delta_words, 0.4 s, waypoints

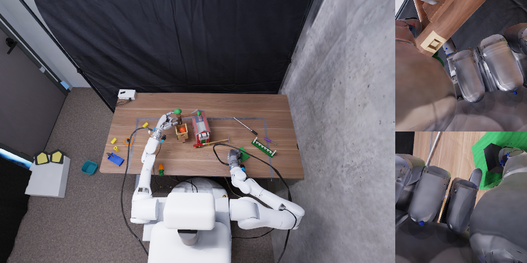R 276 1411 528, 73 50 47, 50 7 -86, 29, tips -57 -143 234, -55 -182 234, -28 -145 135, -6 -146 132, 13 -153 122. L -150 1200 722, 97 13 21, -22 5 97, 30, tips -70 147 217, -71 188 219, -37 152 123, -16 154 122, 3 162 113. Camera 1455, -2 89 46, 100 2 0

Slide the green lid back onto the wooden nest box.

R right 6 down 12 away 7 tipaway 0 close 1t500501500 L left 3 up 1 away 2 tipaway 0 close 30t500500500i500499500r500500500
